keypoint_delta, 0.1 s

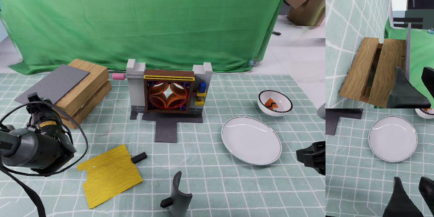R 303 331 197, -6 85 53, 99 0 11, 31. L -318 399 372, -52 26 81, -15 -97 21, 33. Camera 517, 2 73 69, 100 -3 0

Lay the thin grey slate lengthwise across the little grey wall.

R500500500496500499504500501 L498505508504510501502501500
